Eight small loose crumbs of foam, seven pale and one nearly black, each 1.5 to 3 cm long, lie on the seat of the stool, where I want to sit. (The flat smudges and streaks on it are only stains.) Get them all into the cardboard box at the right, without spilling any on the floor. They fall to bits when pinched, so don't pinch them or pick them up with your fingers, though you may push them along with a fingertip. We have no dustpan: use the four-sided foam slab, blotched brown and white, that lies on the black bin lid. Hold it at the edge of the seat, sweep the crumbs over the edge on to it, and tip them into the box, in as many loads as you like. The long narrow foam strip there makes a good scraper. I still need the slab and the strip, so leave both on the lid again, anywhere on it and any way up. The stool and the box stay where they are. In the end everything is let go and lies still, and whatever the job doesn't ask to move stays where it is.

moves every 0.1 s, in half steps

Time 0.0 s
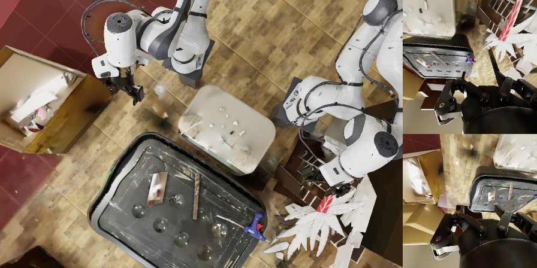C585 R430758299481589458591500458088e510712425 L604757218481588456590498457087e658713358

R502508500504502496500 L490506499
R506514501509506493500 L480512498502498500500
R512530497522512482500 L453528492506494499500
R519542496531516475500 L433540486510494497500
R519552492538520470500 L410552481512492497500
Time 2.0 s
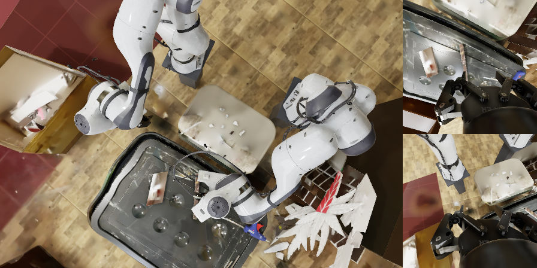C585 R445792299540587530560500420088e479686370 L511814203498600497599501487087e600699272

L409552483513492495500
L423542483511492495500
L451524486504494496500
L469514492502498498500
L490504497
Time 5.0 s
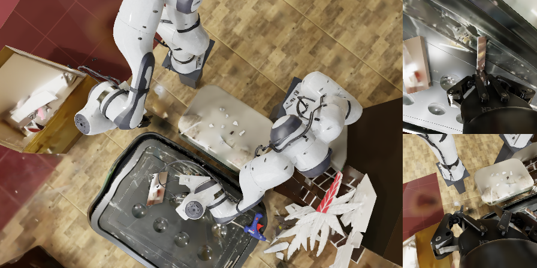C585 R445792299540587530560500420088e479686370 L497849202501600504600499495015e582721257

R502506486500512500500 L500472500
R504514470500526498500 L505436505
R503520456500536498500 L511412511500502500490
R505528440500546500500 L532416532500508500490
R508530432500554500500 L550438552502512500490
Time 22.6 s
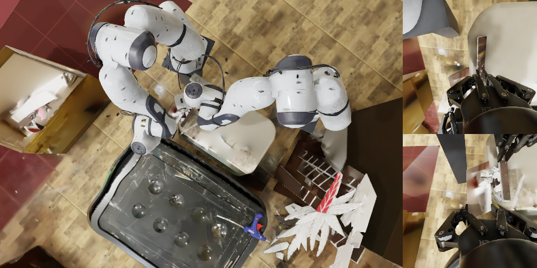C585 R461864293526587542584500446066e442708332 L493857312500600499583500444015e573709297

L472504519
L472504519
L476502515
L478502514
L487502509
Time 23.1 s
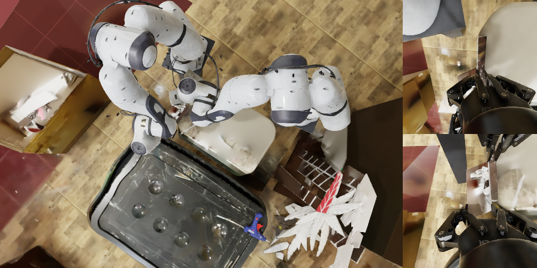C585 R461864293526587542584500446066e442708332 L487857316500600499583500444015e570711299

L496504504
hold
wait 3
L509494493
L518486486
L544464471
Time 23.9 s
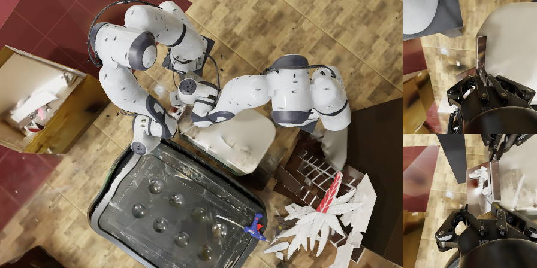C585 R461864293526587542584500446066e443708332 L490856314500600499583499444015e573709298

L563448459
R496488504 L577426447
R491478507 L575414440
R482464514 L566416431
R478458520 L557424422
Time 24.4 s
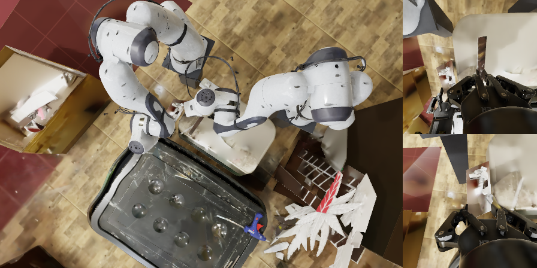C585 R459860294526587542585501447066e444705334 L506838300500600499583500445015e593694298

R456450533 L530454403502502500490
R438444545 L509478386502504500490
R415438554 L493500374502506498490
R407438554498496498490 L485504373502506498490
R393452540498486498490 L481500375502506498490
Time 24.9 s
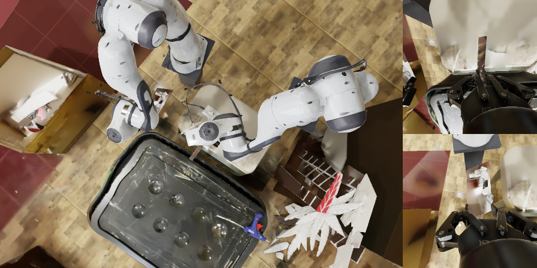C585 R437844306525587542586500449066e451696347 L508832266500600500581500442015e598694290

R384468529500480498490 L484500375502506498490
R376486514502474500490 L484502375502506498490
R371494505500470498490 L483504373502506500490
R371498501500468498490 L483502373502506500490
R371496501500468500490 L485502373502506498490
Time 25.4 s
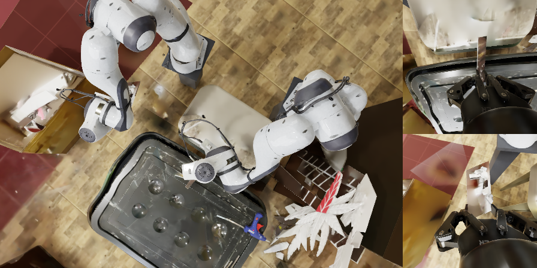C585 R406841309515587547596500471066e444698348 L505832235499600501579501438015e592699278

R371494501500468500490 L482500375502506498490
R373494503500470500490 L481502373502506498490
R371494503502470498490 L483502371502506498490
R371496501500468498490 L483502371502506498490
R373496499500468500490 L485504387502506498490
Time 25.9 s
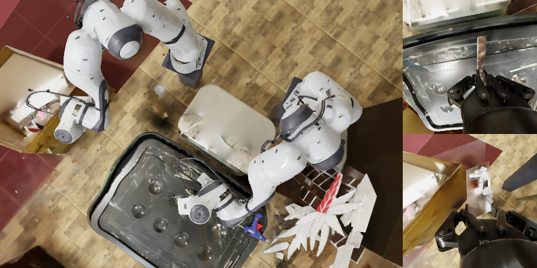C585 R368840309498587549600500504066e432707346 L501833198500600503575502434015e586713262

R371494501500468500490 L485508404
R371496501500470500490 L489534438
R369496501500470498490 L494558465500504500490
R369496501500468498490 L497568490
R369496499498468500490 L499556494
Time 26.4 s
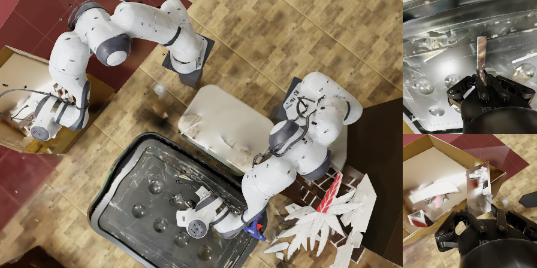C585 R333838310484587547594500533066e422718345 L499845187500600504574503433015e581726253

R371496499498470500490 L500534496
R371496501500470500490 L498522498
R383496498498472498490 L498508498e489506505
R400498496496476498490
R434498496485484490490
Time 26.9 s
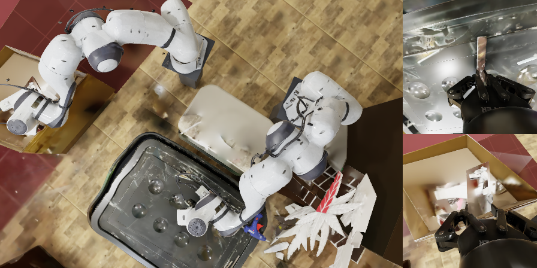C585 R304838310474588540583500555066e412732346 L499849187501600504574502432015e580728253

R460500495474490483490
R486502498465496476490
R498504498461498473490
R505506491459498473490
R503504490459500473490
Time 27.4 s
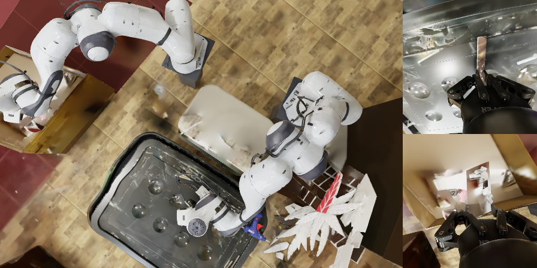C585 R301840310494599508582500557066e406738357 L499849186501600504574502432015e580728253

R501504492461500473490
R499502494461498473490
R501500492470498480490
R501496494479500487490
R501494490491500495490
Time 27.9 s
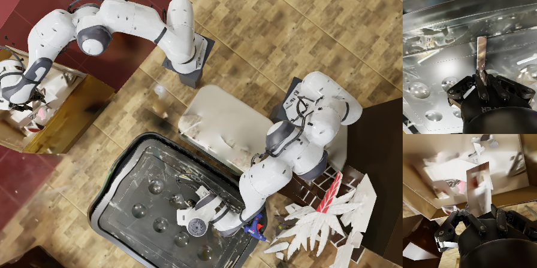C585 R301841309511598483582500557066e402747364 L499849186501600504574502432015e580728253

R499494494
R498496498
R500496496
R500496498
R500496498
R500496498
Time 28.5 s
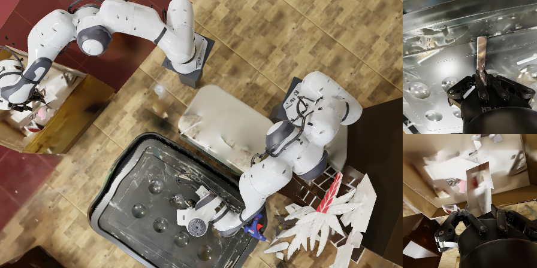C585 R301841309512598482582500557066e402747364 L499849186501600504574502432015e580728253

hold
hold
hold
hold
R504494496506500503490 L500500498500500500540
R509490495509500507490 L500500500500500500540
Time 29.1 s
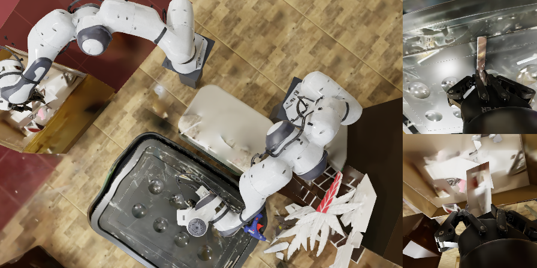C585 R301840308511598483582501557066e403745363 L499849186501600504574502432021e580728253

R522476486524500517490 L500500500500500500540
R532468482534500522490 L500500500500500500534
R550458468543500529490 L500500500500498500526
R556456466547500532490 L500500500500498500517
R578470455539500527490 L500488500500500500509
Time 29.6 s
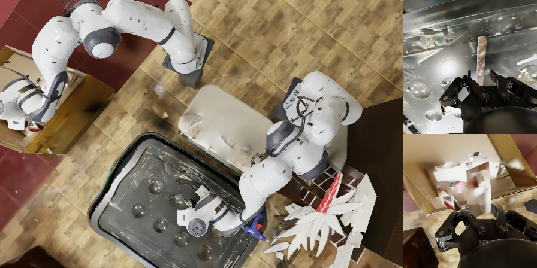C585 R313830300489598517581499558066e414725353 L499849186501600504574502433059e580727253

R589480442528500521490 L500474500
R596494437517500512490 L506440503
R600500437509500507490 L511418505
R600502435505498505490 L541406513500500500505
R600500433504498504490 L566412522502500500505
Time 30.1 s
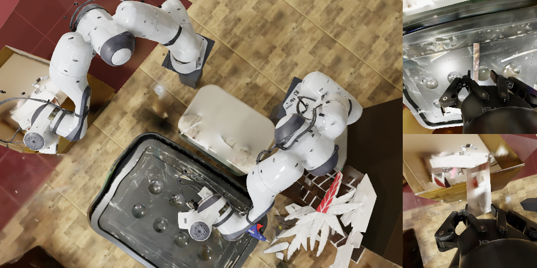C585 R341829282481594528580499559066e427714343 L504830188501600503574502433063e586716259

R603500432504498504490 L595430531502500500509
R601500431505498505490 L605438534500500500505
R601502431505500505490 L608446537500500502510
R601500429505500505490 L604444536500500502506
R600500433506498503490 L607444535500500502512
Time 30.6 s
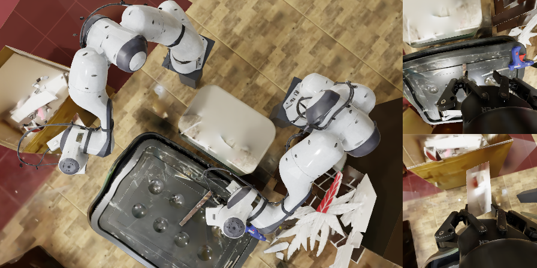C585 R366829265478593531580499560066e435711335 L529815195501600504574502433075e603698272

R601500431506498503490 L605444534500500500507
R601500431504500504490 L595450533500500500510
R601502427504500504490 L579456527
R599504427506498503490 L550474518
R599504425506500503490 L533486510
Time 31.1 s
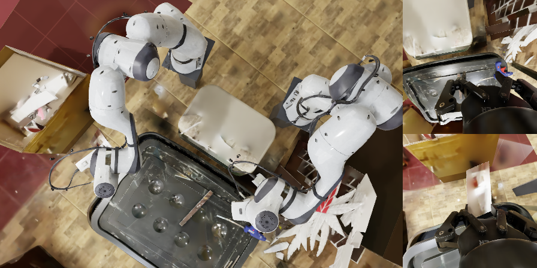C585 R395830246475591534578498563066e444712325 L552802202501600504574502433086e617688289

R599502425506500503490 L510496503
R601500427
R599500425504500502490
R599502427505500505490
R601504425505500505490
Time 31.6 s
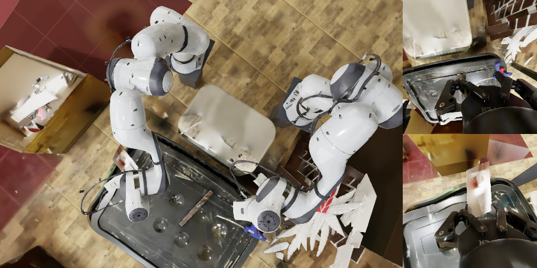C585 R422830228472589537577498563066e452721312 L553801203501600504574502433086e617688290

R604504424506498503490
R597500425506498503490
R597502425506500503490
R584510435
R567518445504500502490
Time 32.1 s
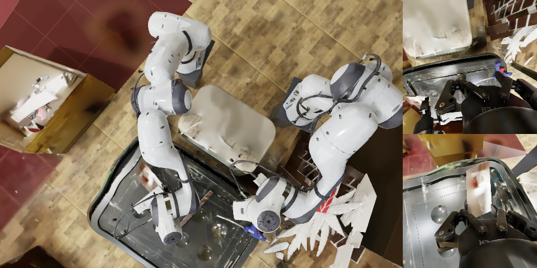C585 R452832208469586540576497565066e468741296 L553801203501600504574502433086e617688290

R534546468
R518570482
R503572492
R497556494
R498532496
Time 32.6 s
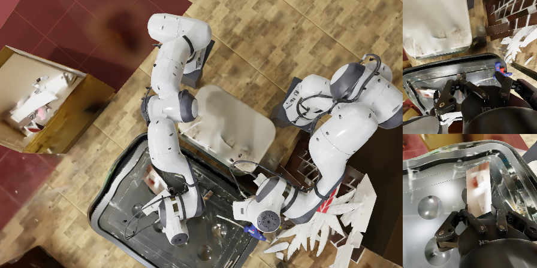C585 R455848205469586541576496565066e473756292 L553801203501600504574502433086e617688290

R500524496
R500510496
R500502496
hold
hold
hold
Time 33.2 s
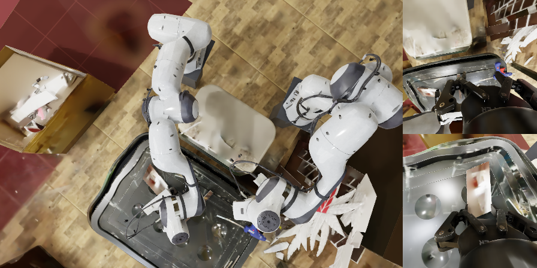C585 R455850205469586541576496565066e473758291 L553801203501600504574502433086e617688290

R500502498500500502522
R500502500500500502522
R500500500500500502522
R498498500500500500514
R498486500500500500505
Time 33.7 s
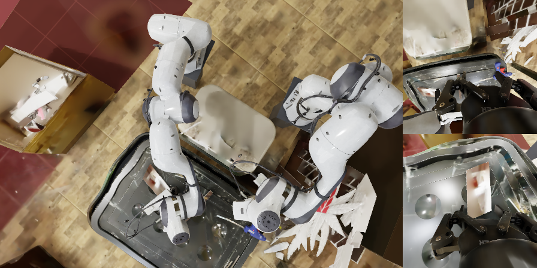C585 R455850204469586541576497565088e474757292 L553801203501600504574502433086e617688290

R500474500
R499438508
R498414514
R483398542
R470404567
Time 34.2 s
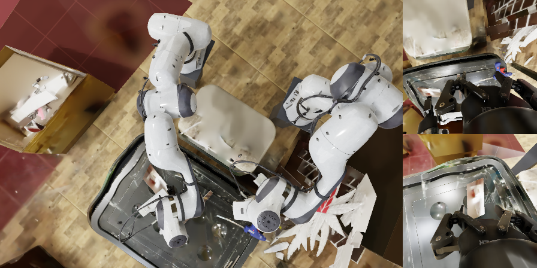C585 R453830209468585541576497565088e471742296 L553801203501600504574502433086e617688290

R467424577
R471438571
R486466549
R492480531
R499494512
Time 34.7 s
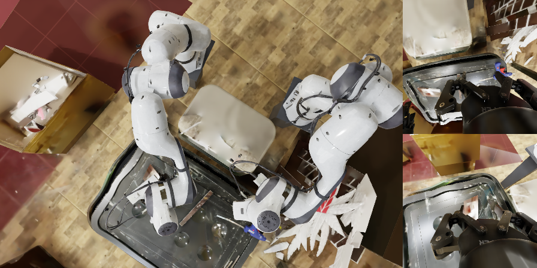C585 R447817222469586541576497565088e466721307 L553801203501600504574502433086e617688290

R500500504
hold
hold
hold
hold
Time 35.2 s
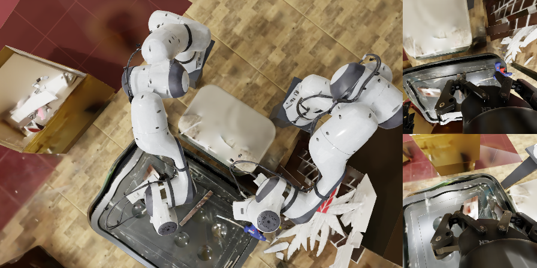C585 R447817222469586541576497565088e466720307 L553801203501600504574502433086e617688290

hold
hold
hold
hold
hold
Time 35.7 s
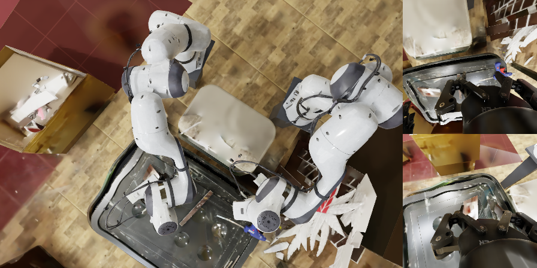C585 R447817222469586541576497565088e465720307 L553801203501600504574502433086e617688290

hold
hold
hold
hold
hold
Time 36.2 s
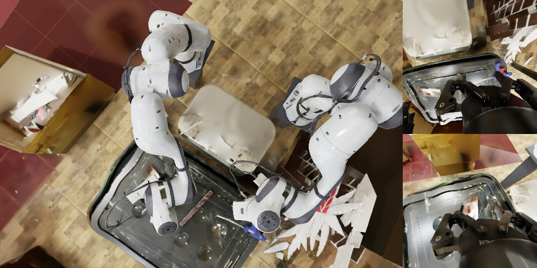C585 R447817222469586541576497565088e465720307 L553801203501600504574502433086e617688290

done
